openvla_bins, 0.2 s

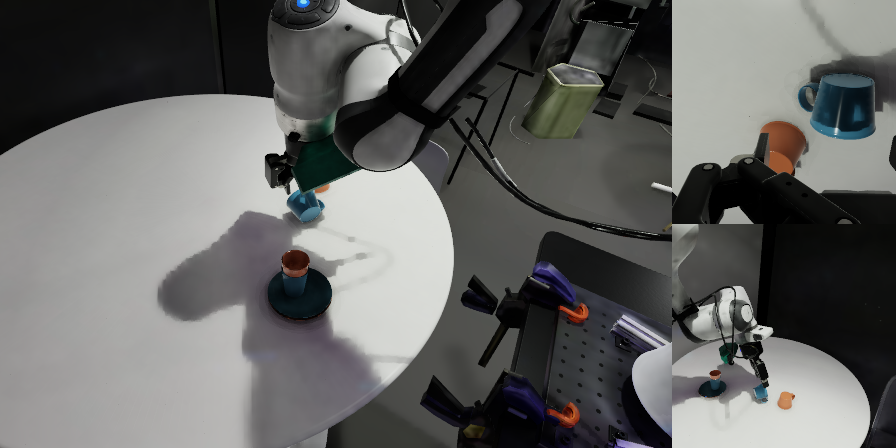R -45 -76 725, -5 43 90, -89 39 -23, 88. Camera 519, 10 -73 -68

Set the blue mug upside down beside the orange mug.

128 129 130 131 125 126 254
